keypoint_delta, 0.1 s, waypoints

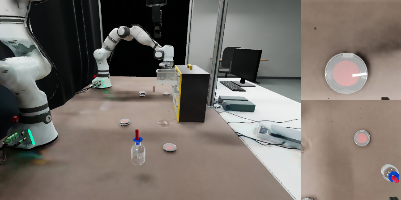R 30 -20 699, 8 100 3, -9 3 -100, 88. L 161 369 1541, -1 100 0, -100 -1 8, 80. Camera 462, 0 32 95, 100 -1 0

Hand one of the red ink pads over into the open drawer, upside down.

L494540491506501497498499499
